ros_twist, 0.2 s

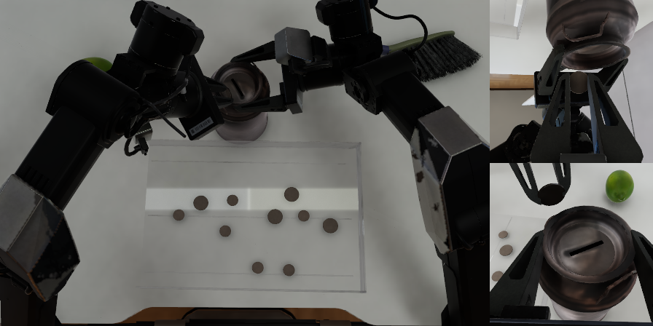R 409 16 154, -9 96 -25, 99 10 1, 70. L 376 42 190, 31 -51 -80, 91 40 9, 17. Camera 103 1 876, 25 1 -97, 0 -100 -1

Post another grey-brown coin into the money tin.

right_twist: {linear: {x: 0.000, y: 0.000, z: 0.000}, angular: {x: 0.00, y: 0.00, z: 0.00}}
right_gripper: {position: 0.059}
left_twist: {linear: {x: 0.044, y: -0.004, z: -0.015}, angular: {x: -0.25, y: 0.15, z: 0.29}}
left_gripper: {position: 0.002}
